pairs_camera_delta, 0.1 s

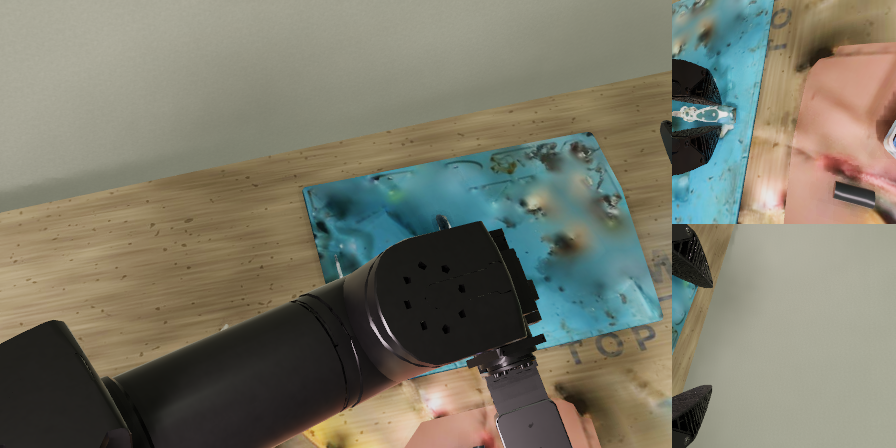R 289 -105 671, -57 -52 64, 81 -50 31, 92. L 144 92 829, 15 18 97, -94 33 9, 19. Camera 761, 0 -55 -83

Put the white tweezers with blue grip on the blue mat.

L: position x=-1 y=-1 z=+1 rotation rx=+0.0 ry=+0.0 rz=+0.1 grip=+11
